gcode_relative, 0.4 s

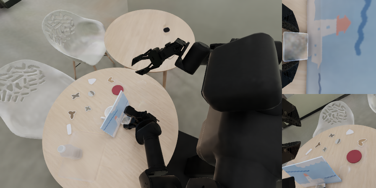R 426 -203 379, 72 31 -62, -69 32 -65, 35. L 422 -27 17, 64 4 -77, 7 -100 0, 63. Camera 191 231 969, 20 -45 -87, -91 -41 0

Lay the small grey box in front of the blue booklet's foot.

T1 G91 G1 X0.0 Y0.0 Z0.0 A0.0 B0.0 C0.0 S35.1
T2 G91 G1 X-0.1 Y-0.2 Z0.0 A0.0 B0.0 C0.0 S83.9
